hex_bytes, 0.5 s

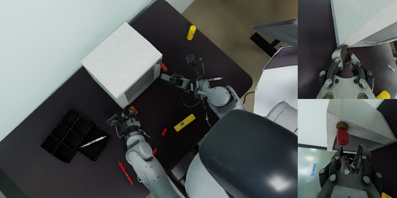R 66 1084 311, -88 24 41, 37 90 25, 42. L -100 1286 197, -23 46 86, 72 -51 47, 0. Camera 1334, 0 98 19, 100 0 0

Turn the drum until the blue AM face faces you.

6FB8A08CD63B964431A7A800809802800800800FFF
